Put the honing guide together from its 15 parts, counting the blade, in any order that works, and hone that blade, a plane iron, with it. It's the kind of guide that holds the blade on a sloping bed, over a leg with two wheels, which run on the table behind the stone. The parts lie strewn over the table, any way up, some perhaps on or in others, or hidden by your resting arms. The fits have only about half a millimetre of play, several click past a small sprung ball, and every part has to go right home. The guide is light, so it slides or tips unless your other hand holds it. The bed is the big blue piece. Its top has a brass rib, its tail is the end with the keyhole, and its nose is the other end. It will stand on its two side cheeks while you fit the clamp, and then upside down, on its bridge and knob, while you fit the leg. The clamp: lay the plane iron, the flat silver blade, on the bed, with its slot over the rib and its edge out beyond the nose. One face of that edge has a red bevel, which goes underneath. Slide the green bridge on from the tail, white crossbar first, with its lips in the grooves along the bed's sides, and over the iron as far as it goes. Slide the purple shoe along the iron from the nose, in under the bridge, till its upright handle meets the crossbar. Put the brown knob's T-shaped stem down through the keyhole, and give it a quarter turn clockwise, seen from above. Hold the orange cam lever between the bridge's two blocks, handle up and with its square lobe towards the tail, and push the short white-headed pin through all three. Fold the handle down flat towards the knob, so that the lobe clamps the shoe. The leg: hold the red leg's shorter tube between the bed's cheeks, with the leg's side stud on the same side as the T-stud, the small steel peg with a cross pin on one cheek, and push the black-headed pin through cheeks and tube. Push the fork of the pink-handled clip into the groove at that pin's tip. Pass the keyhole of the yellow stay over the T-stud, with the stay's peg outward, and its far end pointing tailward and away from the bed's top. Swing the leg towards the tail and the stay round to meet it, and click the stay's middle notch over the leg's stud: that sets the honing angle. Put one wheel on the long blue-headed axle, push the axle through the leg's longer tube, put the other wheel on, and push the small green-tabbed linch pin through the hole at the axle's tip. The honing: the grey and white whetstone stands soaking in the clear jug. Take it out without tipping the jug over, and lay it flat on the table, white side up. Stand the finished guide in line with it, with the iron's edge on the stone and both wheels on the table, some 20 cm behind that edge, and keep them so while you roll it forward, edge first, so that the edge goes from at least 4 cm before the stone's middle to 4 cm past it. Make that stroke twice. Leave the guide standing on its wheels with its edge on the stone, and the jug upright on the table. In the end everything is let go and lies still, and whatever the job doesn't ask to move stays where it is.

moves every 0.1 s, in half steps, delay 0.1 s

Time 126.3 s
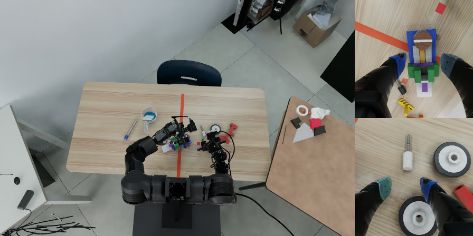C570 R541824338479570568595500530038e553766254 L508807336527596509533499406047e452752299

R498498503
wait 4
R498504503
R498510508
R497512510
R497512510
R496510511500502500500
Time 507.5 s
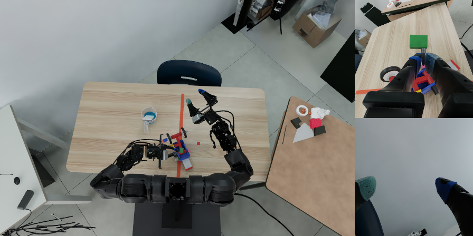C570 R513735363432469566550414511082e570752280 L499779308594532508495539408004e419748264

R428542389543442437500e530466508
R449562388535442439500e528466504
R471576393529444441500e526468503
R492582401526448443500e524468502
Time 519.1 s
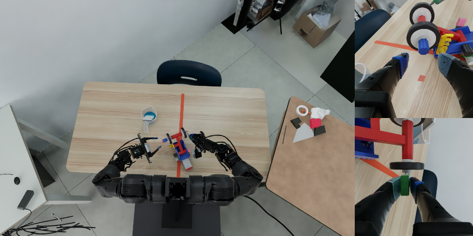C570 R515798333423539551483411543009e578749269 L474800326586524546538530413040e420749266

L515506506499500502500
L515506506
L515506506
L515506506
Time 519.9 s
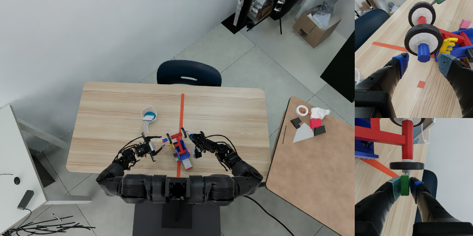C570 R515798333423539551483411543009e578749269 L479802328585525546538530413040e423752268

L516506505
L514506504
L516508505
L511506504
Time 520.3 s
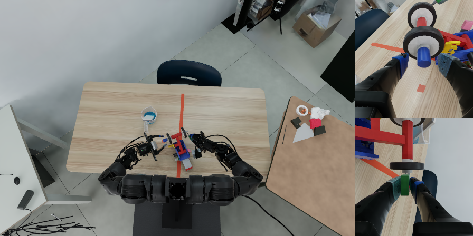C570 R515798333423539551483411543009e578749269 L482803329585525546538529412040e425753269

L506504501
hold
hold
hold
L501502498499500502460
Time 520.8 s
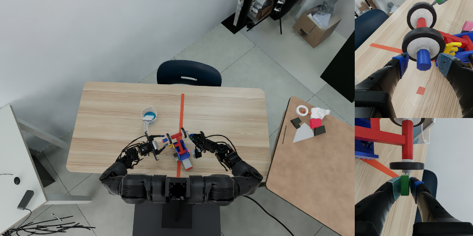C570 R515798333423539551483411543009e578749269 L483803330586525545538529412040e425754269

L500502500499500502460
L500500500500500500476
L500500500500500500483
L501498498500502500483
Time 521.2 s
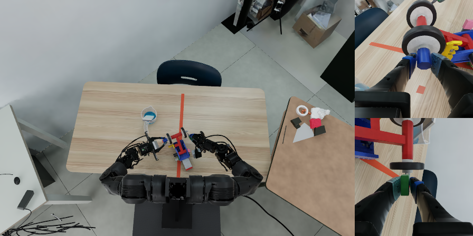C570 R515798333423539551483411543009e578749269 L483803330585526546538529412018e425754269

L500500500500500500483
L500500500
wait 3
R497504505498502499492
R495506509499504497492
R494504506
R496502502
hold
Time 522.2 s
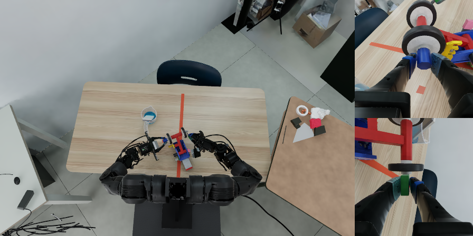C570 R514799334424539552484411543009e578749269 L483803330585526546538530412018e425754269

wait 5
R503504499502502501492
R503508499503504502492
R501506498
R500504496
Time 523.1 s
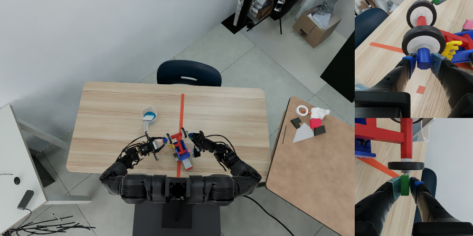C570 R514799335425538553484411542009e577750269 L483803330585526546538530412018e425754269

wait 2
R498498503
R496496507498500499492
R495500509
R496504511
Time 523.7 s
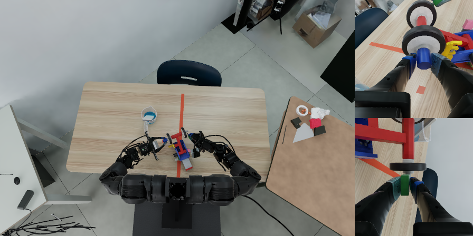C570 R514800335425539553484411543009e577750270 L483803330585526546538530412018e425754269

R494506510
R494506510
R495506513
R495506513
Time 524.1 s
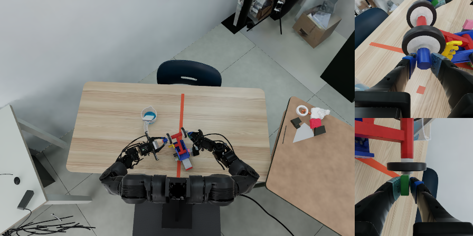C570 R513801337425539553484411543009e575752271 L483803330585526546538530412018e425754269

R495506513
R493506512
R496504507
hold
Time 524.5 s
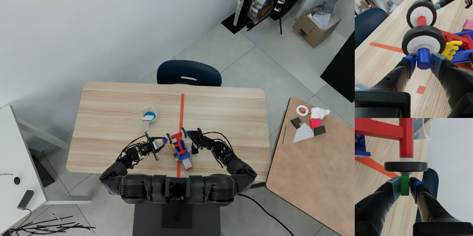C570 R512802339425539553484411543009e573753273 L483803330585526546538529412018e425754269

hold
hold
R499500502
R499500502
R496502502
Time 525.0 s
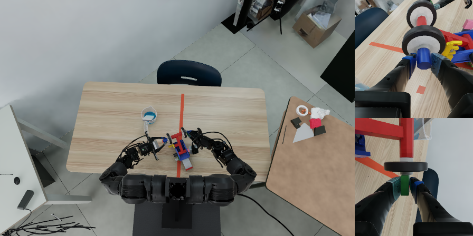C570 R512802339425539553484411543009e573753273 L483803330585526546538529412018e425754269

R498502503
R498502503
R498502503
R498502503
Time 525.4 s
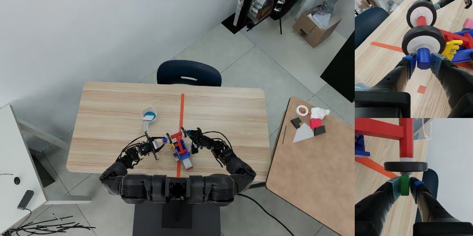C570 R512802340425539553484411543009e573753273 L483804330585526546539530413018e425754269

R500500500
hold
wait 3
R503500499500500500492
R503500499500500500516
